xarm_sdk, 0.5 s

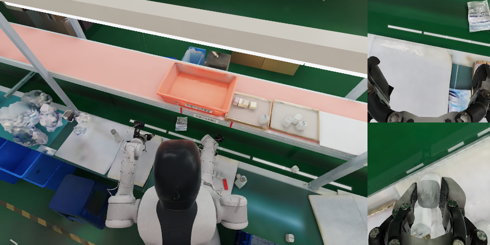R 477 -238 43, 19 -20 -96, -73 -68 0, 33. L 557 249 215, 80 -12 -58, -14 -99 1, 120. Camera -136 -43 1412, 54 1 -84, 0 -100 -2
right.set_servo_cartesian([477.3, -238.5, 43.2, -179.9, -15.9, -47.3])
right.set_gripper_position(232)
left.set_servo_cartesian([556.7, 249.1, 215.2, 178.8, -54.3, -7.0])
left.set_gripper_position(850)

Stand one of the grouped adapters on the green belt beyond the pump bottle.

right.set_servo_cartesian([477.6, -241.0, 67.0, -180.3, -20.7, -47.3])
right.set_gripper_position(0)
